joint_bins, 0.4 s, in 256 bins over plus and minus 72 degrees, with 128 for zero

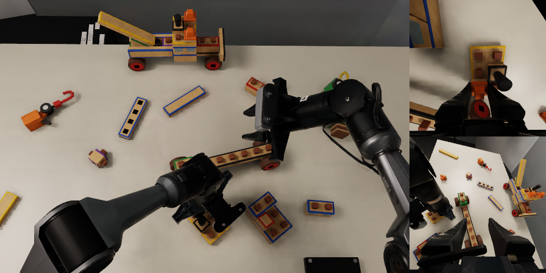R joints 10 96 -76 45 63 -95, 344 -95 224, 20 65 -73, 98 -10 18, 45. L joints -46 115 -75 -2 55 88, 226 0 31, 1 0 -100, -65 76 -1, 31. Camera 9 5 865, 43 -1 -90, 0 -100 1

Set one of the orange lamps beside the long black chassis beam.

128 128 128 128 128 128 117 128 124 125 128 130 127 117
